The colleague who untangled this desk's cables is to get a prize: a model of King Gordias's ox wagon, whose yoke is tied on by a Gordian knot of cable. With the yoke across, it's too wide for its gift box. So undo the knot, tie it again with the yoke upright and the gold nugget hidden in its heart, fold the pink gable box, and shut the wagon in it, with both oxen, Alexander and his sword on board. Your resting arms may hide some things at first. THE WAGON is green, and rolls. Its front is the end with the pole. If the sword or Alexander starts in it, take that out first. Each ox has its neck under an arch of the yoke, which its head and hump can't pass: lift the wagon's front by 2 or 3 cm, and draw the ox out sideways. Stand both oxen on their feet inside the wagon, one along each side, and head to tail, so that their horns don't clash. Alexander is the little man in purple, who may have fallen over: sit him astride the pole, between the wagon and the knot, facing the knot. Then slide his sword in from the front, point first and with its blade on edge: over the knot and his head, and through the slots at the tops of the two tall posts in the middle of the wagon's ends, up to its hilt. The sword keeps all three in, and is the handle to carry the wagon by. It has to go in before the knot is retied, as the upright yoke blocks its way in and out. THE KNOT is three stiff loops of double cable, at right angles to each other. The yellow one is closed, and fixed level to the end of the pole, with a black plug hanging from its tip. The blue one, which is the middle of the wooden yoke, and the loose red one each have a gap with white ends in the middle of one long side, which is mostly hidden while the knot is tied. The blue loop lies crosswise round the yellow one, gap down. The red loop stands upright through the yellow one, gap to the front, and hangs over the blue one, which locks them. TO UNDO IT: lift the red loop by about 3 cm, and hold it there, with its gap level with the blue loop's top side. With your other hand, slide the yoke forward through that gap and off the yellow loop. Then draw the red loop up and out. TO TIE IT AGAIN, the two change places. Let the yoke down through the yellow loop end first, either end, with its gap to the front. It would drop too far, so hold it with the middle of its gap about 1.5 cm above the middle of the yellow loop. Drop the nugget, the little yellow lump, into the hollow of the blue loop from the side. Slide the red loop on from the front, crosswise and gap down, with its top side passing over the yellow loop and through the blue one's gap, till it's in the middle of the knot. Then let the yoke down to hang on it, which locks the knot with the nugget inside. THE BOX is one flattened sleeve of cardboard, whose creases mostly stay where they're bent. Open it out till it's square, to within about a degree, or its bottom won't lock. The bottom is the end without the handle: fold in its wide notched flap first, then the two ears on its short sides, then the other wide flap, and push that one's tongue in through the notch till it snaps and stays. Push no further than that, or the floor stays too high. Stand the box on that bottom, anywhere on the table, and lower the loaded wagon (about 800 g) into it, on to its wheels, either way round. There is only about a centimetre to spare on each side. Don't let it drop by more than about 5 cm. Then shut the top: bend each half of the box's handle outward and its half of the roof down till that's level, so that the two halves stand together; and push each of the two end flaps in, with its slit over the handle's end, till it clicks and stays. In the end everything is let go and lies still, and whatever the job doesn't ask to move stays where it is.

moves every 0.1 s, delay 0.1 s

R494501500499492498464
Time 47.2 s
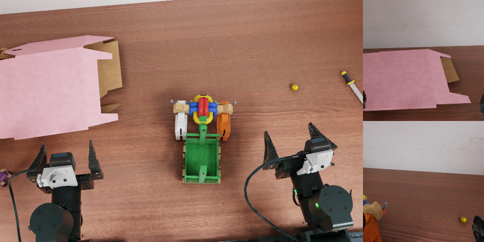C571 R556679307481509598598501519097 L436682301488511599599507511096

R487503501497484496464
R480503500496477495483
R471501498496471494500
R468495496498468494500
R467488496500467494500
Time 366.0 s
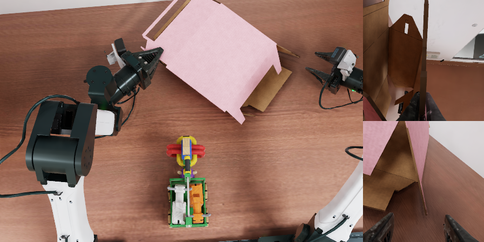C571 R588712368426529561553471579044 L485692366571500571497400503002

R501494501512495493500
R501494501513495492500
R502494502514495492500
R502493502515495491500
R502493502514495491500
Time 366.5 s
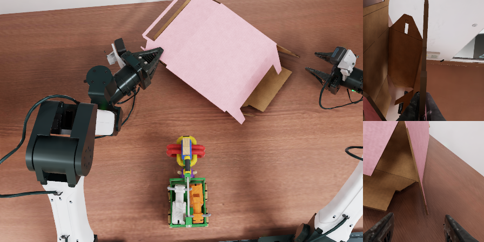C571 R588712367426529560554473580044 L485692366571500571497400503002

R502493502515495491500
R502493503515495491500
R502493503515495491500
R502493503515495491500
R502493503515495491500
R502493503515495491500
R502493503515495491500
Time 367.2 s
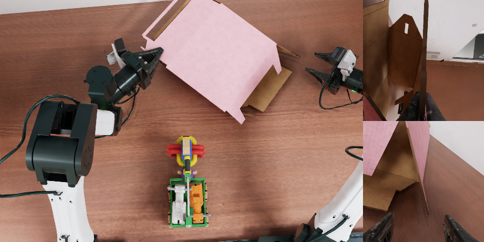C571 R588712367426529560554472580044 L485692366571500571497400503002

R502493503514496492500
R502495502512496493500
R501497500509497495500
R501498500508497495500
R501499499507498495500
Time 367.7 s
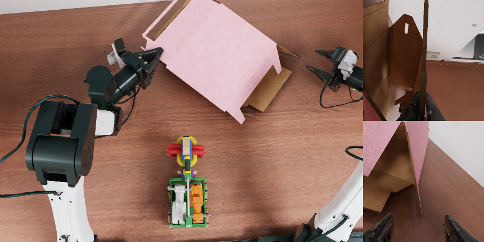C571 R588710368425528561551466579044 L485692366571500571497400503002

R501499499507498495500
R501500499506498495500
R501500499506498495500
R491509504503500488484
R482517508501501482484
R483517507500501483492
R480518509499500487500
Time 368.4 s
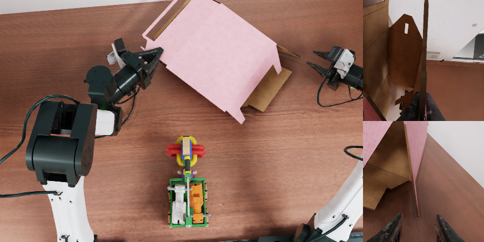C571 R585713371428534561549462579029 L485692366571500571497400503002

R486514512502500491500
R490513511502500493500
R488516509500500495500
R487515509500499495500
R487511509502499495500
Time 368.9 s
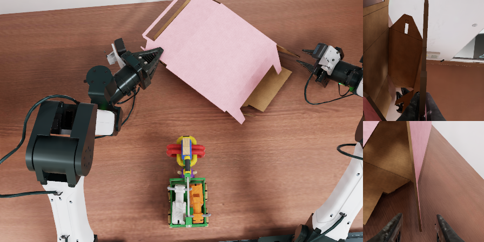C571 R582717374430537561549461578029 L485692366571500571497400503002

R489508509503499494500
R490507508503499495500
R491507508503499495500
R491506509503499495500
R491505509503499495500
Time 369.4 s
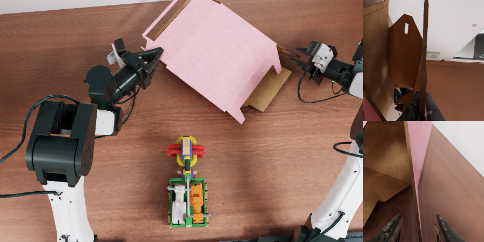C571 R579718377430537562549461578029 L485692366571500571497400503002

R493503507504498495500
R494503504504498495500
R495503503504498495500
R495503503504498495500
R495504502504498495500
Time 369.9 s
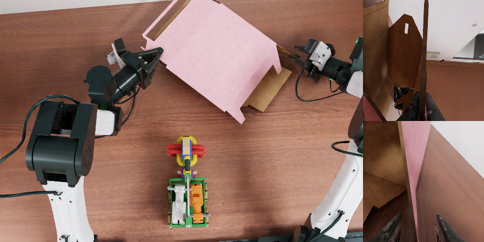C571 R578718378430536562549461578029 L485692366571500571497400503002

R495504502504498495500
R495504502503498495500
R495505501503498495500
R495505501504497495500
R495505501504497495500
R495504501504498495500
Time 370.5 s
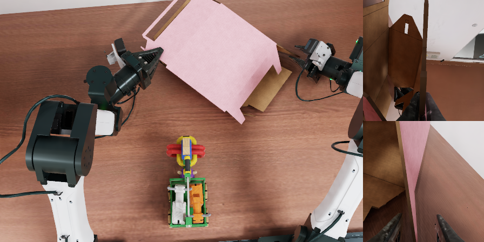C571 R578718378430536562549461578029 L485692366571500571497400503002

R495503502504497495500
R495503501504497495500
R495503501504497495500
R494504501503497495500
R495504501503497495500
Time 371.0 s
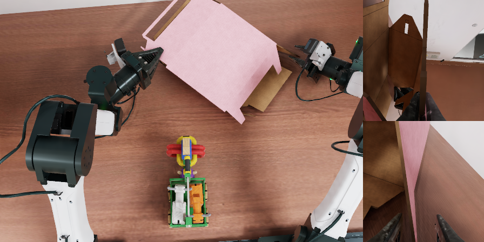C571 R578718379431536562550461578029 L485692366571500571497400503002

R495504501504497495500
R495504501504497494500
R494504501504497494500
R495504501504497494500
R494504501504497494500
R495504501504497494500
R495503501505497494500
R495504501505497494500
R495504501505497494500
R494504501505497494500
R495503501504497494500
R495504501504497494500
R495503501505497494500
R495503501505497494500
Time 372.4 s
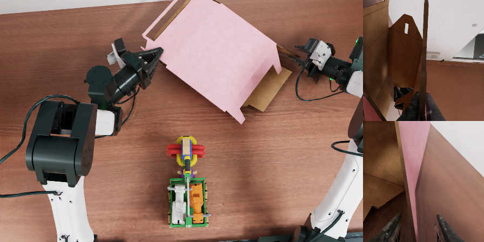C571 R578718378430536562550462578029 L485692366571500571497400503002

R495503501505497494500
R495503501505497494472
R495503501505497494472
R495503501505497494493
R500504502504499494500
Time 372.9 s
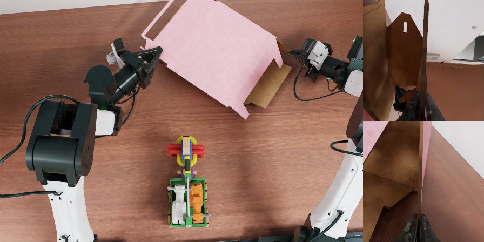C571 R576718378429536561548462579002 L485692367570500572497400503002

R501504501504500494500 L502500499
R501504501503500495500 L502500499
R501504501503500495499
R501505500502500496499
R500504498498500498499 L501500497500500500498
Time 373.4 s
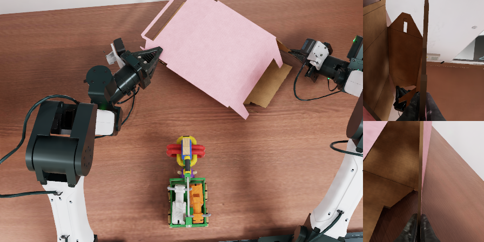C571 R576718379429536561547460579002 L485692366570500572497400503002

R498504496494499500499 L501500496500499500498
R497503495490499502499 L501501495500498501498
R496502495489499502499 L501501494500497501498
R496500496489500503499 L500500494501496501498
R495500496488500504499 L499500494501495502498
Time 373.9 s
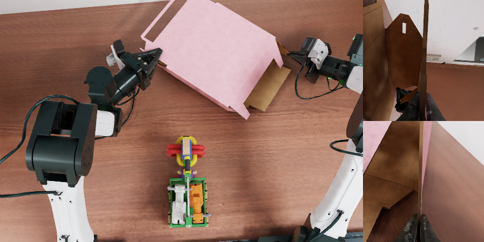C571 R575718377427540556547471583002 L484693366569501572497400504002

R494501495487500504499 L498500494501495502498
R493501494486500505499 L498500494501494502498
R493501494486501505499 L497501495501494502498
R493502494485501505499 L498502495501494502498
R492502494486501505499 L498503495501494502498
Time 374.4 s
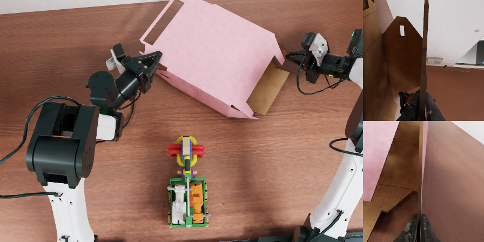C571 R573717374425545548549490587002 L484694365566502575499400503002

R493503495487501504499 L497504495500494502498
R493504496489501503499 L497504496500495502498
R494506496490501502499 L497503497500496501498
R495507496493501501499 L497503497499496501498
R496507497494501501499 L498504497499496501498
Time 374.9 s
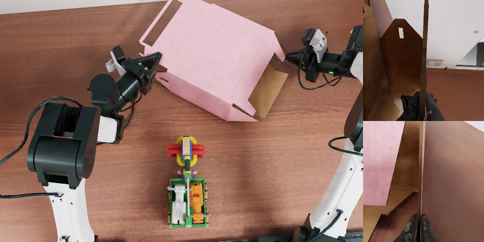C571 R572716374423547544550500587002 L484694364564501576500400502002

R496508497495500501499 L498503497499497501498
R496508497495500501499 L498503497499497501498
R496507497495500500499 L497503497499497501498
R497507497496500500499 L498503497499497501498
R497508497496500500499 L498503497499497501498
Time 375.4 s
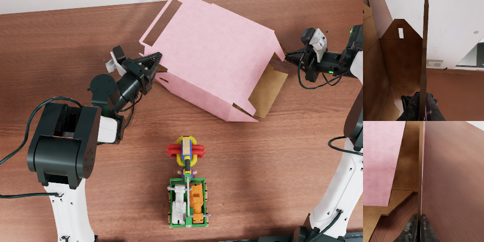C571 R572716374423547543550502587002 L484694364564501577500400502002

R497508497496500500499 L498503497499497501498
R497508497496500500499 L498503497499497501498
R497508497496500500499 L498503497499497501498
R497508497496500500499 L497503498
R497507497496500500499 L498504499
R497507497496501500499 L498504499
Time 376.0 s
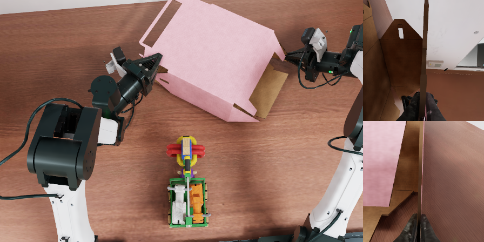C571 R572716374423547543550502587002 L484694363563502577500400502002

R497507497497501500499 L499504500
R497507497497501500499 L499503500
R497508496496500500499 L499503500
R497508495497500500499 L499503500
R498507497 L499503500
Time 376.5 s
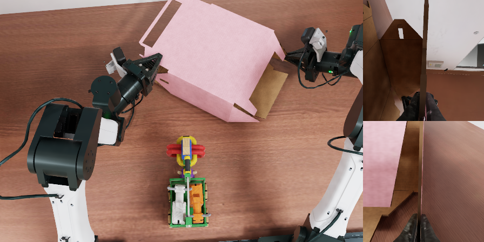C571 R572716374423547543550503587002 L484694363563502578501400502002

R498507497 L499503500
R498507496 L499503500
R498507497 L498503500
R498507496499500499499 L498503499
R497507496500500498499 L498503497
R497508495 L498503497
R497508494 L498503498
R498507494 L499503499
R498507494 L499503499
R499507494 L499503499
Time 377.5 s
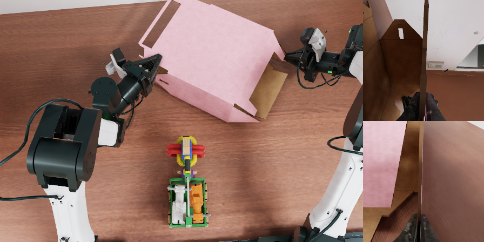C571 R571716374423547543550503587002 L484694363562502578501400501002

R499507494 L499503499
R498507494 L499503499
R499507494 L499503499
R499507494 L499503499
R499507495 L499503500
R499507494 L499503500
R499507494 L500503500
R499507495 L499503500
R499505495500500497499 L498502498
R499503496502500496499 L497501496
R499503496502500496499 L497501496
R499502496502501496499 L498501497
R500500497501501496499 L498501499
R500499497500501496499 L498501500
R501498497500501496499 L498502500
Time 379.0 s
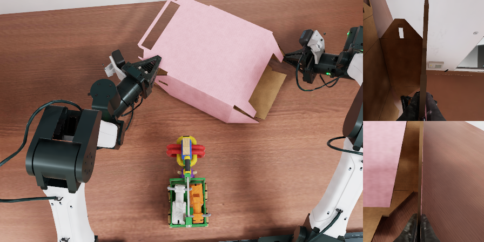C571 R571717374422545543549502587002 L484694362562502579501400502002

R501498497500501496499 L498502500
R500498497500501496499 L498502500
R501498497500501496499 L498502500
R501498497500501496499 L498502500
R501498497500501496499 L498502500
R501498497500501496499 L498501500
R501498497500501496499 L499501500
R501499497500501496499
R502499498500501496499
R502500499501500497499 L502501500
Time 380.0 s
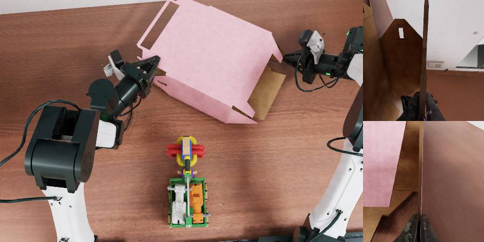C571 R570717373423546543550501587002 L483694361562502578501400502002

R502501500501500497499 L502501500
R502501500501500497499 L502501500
R502501500501500497499 L502501500
R502501500501500497499 L502501500
R502501500501500497499
R502501500501500497499
R502501500
R502501500
R502501500
R502501500
R502502500
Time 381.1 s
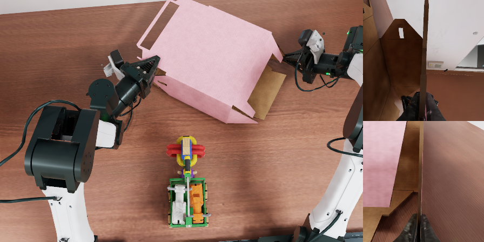C571 R570716373423547544550501587002 L483694362562502578501400502002

R502502500
R502502500500500498525
R502502500500500498525
R499497500502499501515
R495491500503498506500
R493488500503497508500
R492485501504497508500
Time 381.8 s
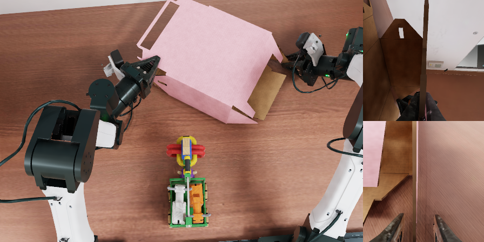C571 R573721372430556544552499585026 L483694361562502578501400502002

R502473499506497508500
R511462496507497508500
R516453495508497508500
R521447498511497507500
R512448492512497508540
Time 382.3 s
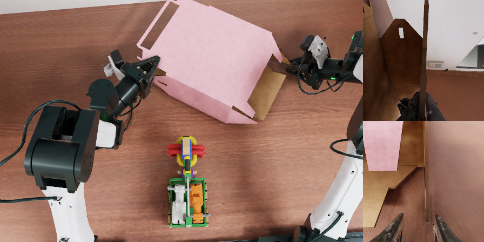C571 R577718367430558541553505585026 L483694361562502578501400502002

R501452482512496509540
R490457471511496510540
R484463465509496511532
R486470476509497511519
R486470478508497512505
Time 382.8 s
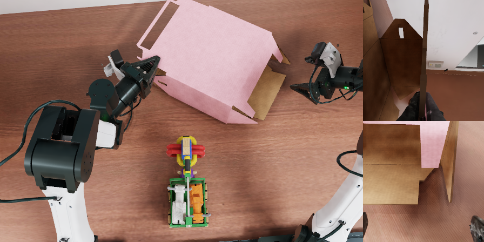C571 R577709355430558541551501586096 L483694361562502578501400502002

R486471477507498513500
R486471476507498513500
R487470480507498512500
R489472485508498512500
R490474489508499512500
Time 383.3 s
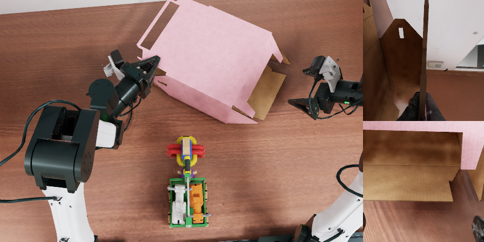C571 R573706344428557539549502587096 L483694361562502578501400502002

R491476492507499512500
R492477497507500512500
R493477499507500512500
R493477499507500512500
R493477498507500512500
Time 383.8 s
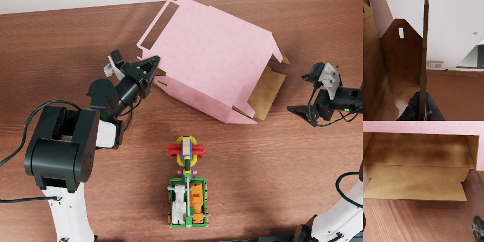C571 R572705340428557539549502587096 L483694361562502578501400502002

R493477498507500512500
R492478501507499512500
R491479504507499512500
R492480506507499512500
R492480506507500512500
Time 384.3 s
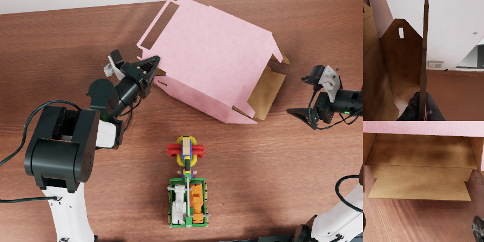C571 R571704338428557539549502587096 L483694361562502578501400502002

R492480506507500512500
R491480505506499512500
R492479506507499512500
R492479506507500512500
R493479507507500512500
R492479506506500512500
R492479507507499512500
R492479507507499512500
R493479507507500512500
R493479507507500512500
R492479507507500512500
R500500500500500500500
hold
R499498501
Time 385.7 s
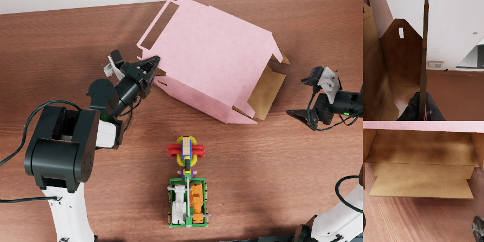C571 R572707337431561538549502587096 L483694361562502578501400502002

R497491504503500505500
R495488505504500507500
R494486506505500508500
R493485506505500509500
R493485505505500509500
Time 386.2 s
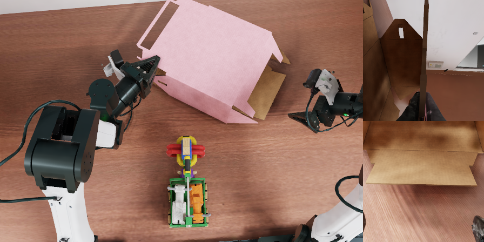C571 R573708337433565537549502587096 L483694362562502578501400502002

R493485505505500510500
R493485505505500510500
R492484506506499510500
R492484506506499509500
R492484507506499509500
R493485506506500510500
R495489505504500507500
R497496501501500503500
R499499500500500500500
R498497501
R495492504503500505500
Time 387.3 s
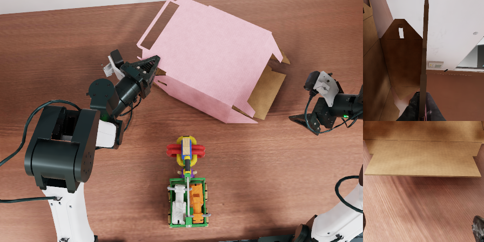C571 R575711335437569535550502587096 L483694362562502578501400502002

R493488506504499507500
R492486506505499508500
R491486507506499509500
R491485507506499509500
R491485507506499509500
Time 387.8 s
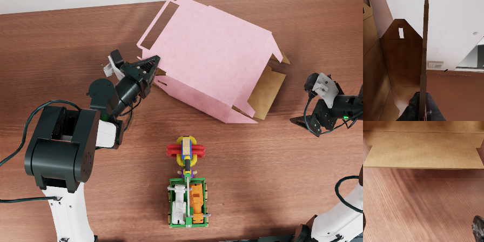C571 R576712335439572533549502587096 L483694362562502578501400502002

R491485508506500509500
R491485508505500509500
R491485507505500509500
R491485507505499509500
R491485507506499509500
R491485508506500509500
R491485508506500510500
R490485507505500510500
R485473511509499517500
R481461515513499524500
R479455518515499527500
R480453519516499527500
R485460517514499522500
R489466515512499518500
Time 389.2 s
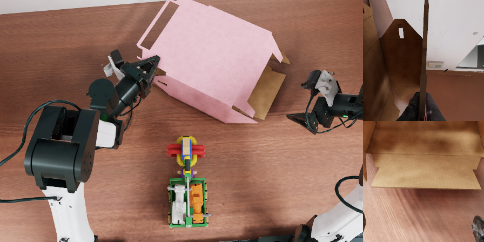C571 R571707336429560537548503587096 L483694362562502578501400502002

R492470514510500515500
R494473513509500513500
R494474512508500512500
R495475512508500512500
R495475512508500511500
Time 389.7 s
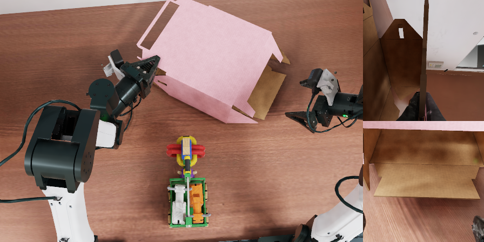C571 R571706337427557538548503588096 L483694362562502578501400502002

R495475512508500511500
R495475512508500511500
R495475512508500511500
R495475512508500511500
R495476512508500511500
R495480509506500510500
R496485505504500508500
R496488504504500507500
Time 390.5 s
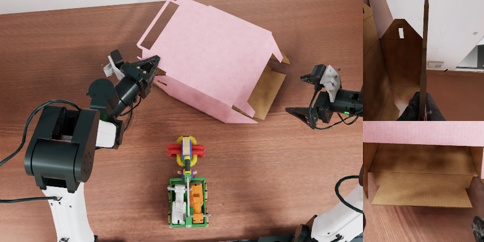C571 R570702339425553540548502588096 L483694362562502578501400502002

R497489504504500507500
R497489503503500507500
R497489503503500506500
R497490504503500506500
R497490504504500506500
R497490503504500506500
R497490503504500506500
R497490503503500506500
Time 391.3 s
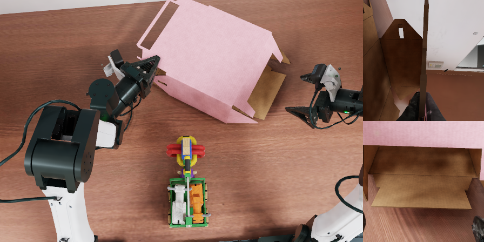C571 R570702339425552540548502587096 L483694362562502578501400502002

R497490503503500506500
R497490503503499506500
R497490503503499506500
R497490504504499506500
R497491502504500506500
R497492502503500506500
R496492501503500506500
R496492501503499506500
R496492501503499506500
R496492501503499506500
R497492502503500506500
R497492502503500506500
R496492501503499506500
R496492501503499506500
R485502500503499506500
R474511499503499505500
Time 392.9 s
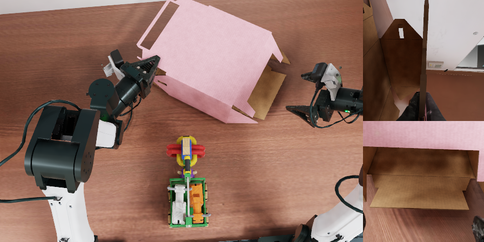C571 R571701341426552542549498587096 L483694362562502578501400502002

R472512493500500507500
R467519488494500509500
R470525490493501508500
R473524489492500508500
R474526489491500508500
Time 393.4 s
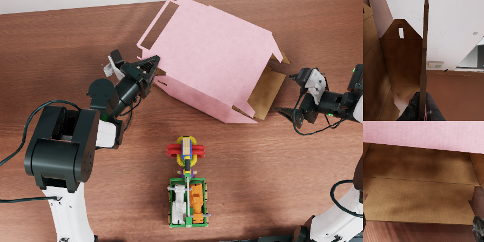C571 R562708341426550544549495587096 L483694362562502578501400502002

R476530490492500507500
R476534489491500507500
R477536487489500507500
R480525484491500506500
R481516480493499506500
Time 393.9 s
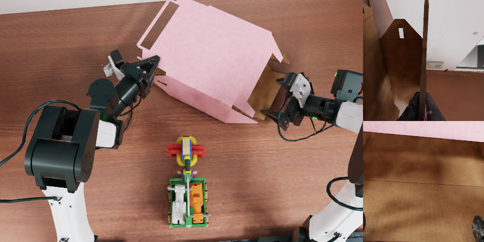C571 R557715342426549545550495586096 L483694362562502578501400502002

R483510478495499505500
R485507479496498505500
R486503481497498504500
R487500483498498504500
R488499486498498504500
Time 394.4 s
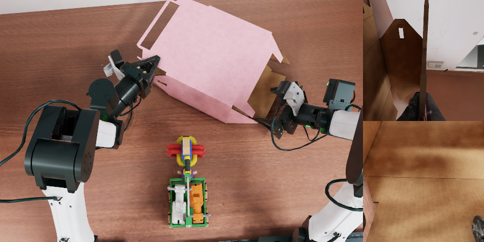C571 R554718337426550545551499586096 L483694362562502578501400502002

R491501490498498504500
R494503494498498504500
R495503495498498504500
R494503495498498504500
R494503495498498504500
R494503495498498504500
R494503495498498504500
R494503495498498504500
R495503495498498504500
R495502495498498504500
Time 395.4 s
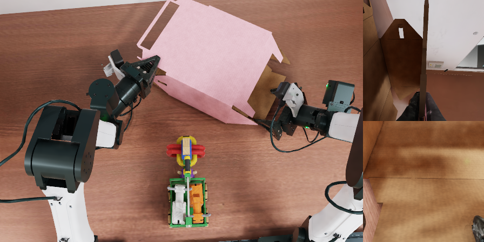C571 R553719337426550544551500586096 L483694362562502578501400502002

R495501496499499503500
R496501496499499503500
R496501496499499503500
R496501495499498503500
R496501495499498503500
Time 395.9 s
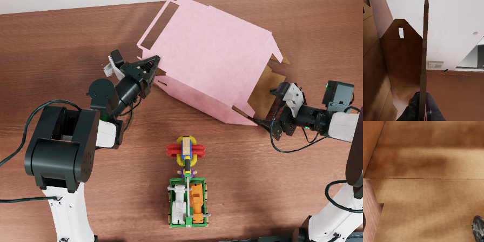C571 R553718337425550544551501586096 L483694362562502578501400502002

R496501496
R496502496
R497502496
R497502496
R497502496
R497501496
R505487504500498502500
R512473512502497503500
